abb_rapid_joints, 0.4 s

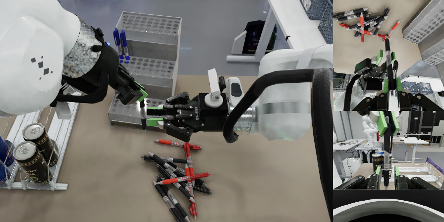R joints 43 5 -19 -137 111 104 -143, 429 27 204, 0 100 -3, 100 0 0, 24. L joints -5 -25 -29 -136 -42 140 -123, 429 51 281, 26 -52 -81, 90 44 0, 15. Camera 8 5 719, 65 -2 -76, 0 -100 2
T_ROB_R: MoveAbsJ [43.3,5.0,-19.1,-137.1,110.5,103.7,-143.0], vmax, fine, tool0;
T_ROB_R: g_MoveTo 24.5;
T_ROB_L: MoveAbsJ [-4.8,-24.5,-28.8,-135.5,-41.9,139.8,-123.4], vmax, fine, tool0;
T_ROB_L: g_MoveTo 15.2;

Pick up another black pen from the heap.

T_ROB_R: MoveAbsJ [45.0,-5.1,-16.5,-136.8,88.2,128.4,-122.4], vmax, fine, tool0;
T_ROB_R: g_MoveTo 24.3;
T_ROB_L: MoveAbsJ [-0.5,-14.7,-26.5,-132.1,-40.0,144.9,-120.2], vmax, fine, tool0;
T_ROB_L: g_MoveTo 0.0;
